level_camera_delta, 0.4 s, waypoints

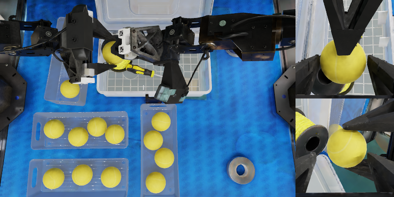R -49 487 211, -76 64 11, -65 -74 -17, 61. L -82 498 214, 74 66 15, 3 19 -98, 53. Camera 678, 0 98 20, 100 0 0

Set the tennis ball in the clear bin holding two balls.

R616459492500503500501 L396539519491502553494
